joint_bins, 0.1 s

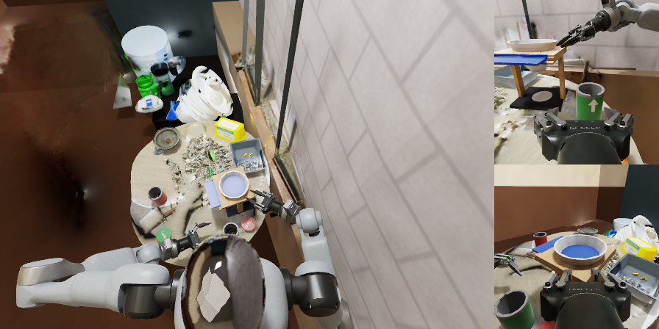R joints -85 68 30 123 1 -27 -52, 388 -58 183, 52 76 -39, 83 -56 1, 37. L joints 62 -11 44 -113 -33 -29 3, 246 102 84, 40 -85 -34, -91 -42 0, 91. Camera -13 -34 1281, 45 -1 -89, -2 -100 1

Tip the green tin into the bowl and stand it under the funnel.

128 128 128 128 128 128 128 91 128 127 128 128 130 130 127 231
